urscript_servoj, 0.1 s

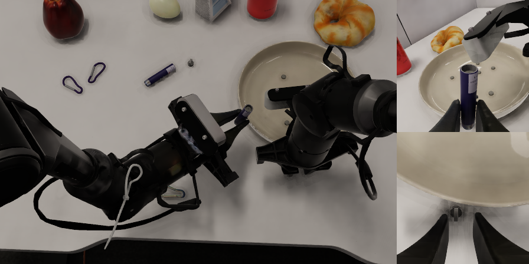R joints 36 109 -53 -2 38 27, 248 -134 25, -1 -1 -100, 16 -99 1, 21. L joints -54 118 -35 -4 -62 15, 292 -32 90, 65 -70 -31, -76 -62 -20, 12. Camera -9 -8 715, 41 5 -91, 7 -100 -2
servoj([0.6327, 1.8967, -0.9212, -0.0331, 0.6589, 0.4731]) # right
rq_move(202) # right
servoj([-0.9355, 2.0567, -0.6051, -0.0675, -1.0854, 0.2651]) # left
rq_move(225) # left

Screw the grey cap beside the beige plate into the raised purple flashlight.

servoj([0.6336, 1.8666, -0.9467, -0.0289, 0.7191, 0.4698]) # right
rq_move(203) # right
rq_move(255) # left
